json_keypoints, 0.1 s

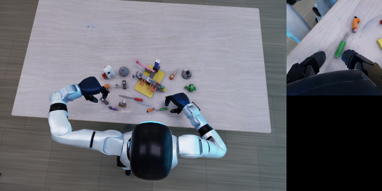R 187 -114 52, -33 42 -84, 80 60 -1, 29, tips -17 71 127, -16 107 126, -51 51 53. L 196 236 199, -29 -18 -94, 42 -90 4, 25, tips 2 66 126, 3 98 131, 43 43 56. Camera 31 27 996, 23 1 -97, 3 -100 0
{"right": {"points": [226.3, -164.6, 153.2, 167.2, -128.5, 52.3, 205.9, -99.2, 51.8], "thumb": [-17.5, 71.5, 127.5], "index": [-16.3, 107.3, 125.5], "middle": [-51.3, 50.9, 53.5]}, "left": {"points": [231.0, 257.5, 312.1, 205.8, 215.6, 200.3, 186.9, 255.9, 198.3], "thumb": [2.3, 66.4, 126.1], "index": [3.1, 97.5, 131.2], "middle": [42.7, 42.5, 56.4]}}

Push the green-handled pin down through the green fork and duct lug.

{"right": {"points": [217.9, -158.1, 144.6, 161.7, -119.2, 42.3, 209.0, -92.0, 41.2], "thumb": [-17.4, 71.8, 127.4], "index": [-16.2, 107.0, 125.5], "middle": [-51.3, 50.9, 53.4]}, "left": {"points": [231.0, 257.5, 312.1, 207.1, 212.5, 200.4, 185.4, 258.8, 198.1], "thumb": [2.1, 67.1, 125.9], "index": [2.9, 97.1, 131.1]}}
